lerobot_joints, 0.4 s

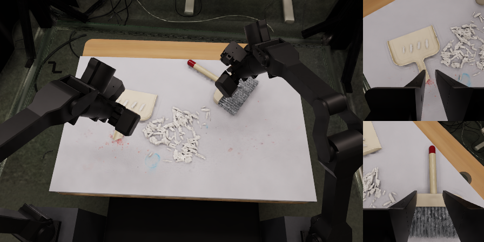R joints 21 128 107 -41 -18 -29, 487 -129 90, 31 45 -84, 82 -58 -1, 43. L joints -29 91 70 -46 0 1, 321 190 132, 34 -20 -92, -50 -87 0, 16. Camera -1 -1 814, 40 1 -91, 4 -100 0
{"right_j1.pos": 20.6, "right_j2.pos": 128.2, "right_j3.pos": 106.7, "right_j4.pos": -40.6, "right_j5.pos": -18.5, "right_j6.pos": -29.3, "right_grip.pos": 50, "left_j1.pos": -29.3, "left_j2.pos": 90.8, "left_j3.pos": 70.1, "left_j4.pos": -46.1, "left_j5.pos": 0.2, "left_j6.pos": 0.7, "left_grip.pos": 19}

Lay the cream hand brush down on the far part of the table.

{"right_j1.pos": 18.9, "right_j2.pos": 113.4, "right_j3.pos": 91.5, "right_j4.pos": -41.0, "right_j5.pos": -19.2, "right_j6.pos": -30.9, "right_grip.pos": 50, "left_j1.pos": -29.3, "left_j2.pos": 90.8, "left_j3.pos": 70.1, "left_j4.pos": -46.1, "left_j5.pos": 0.2, "left_j6.pos": 0.7, "left_grip.pos": 22}
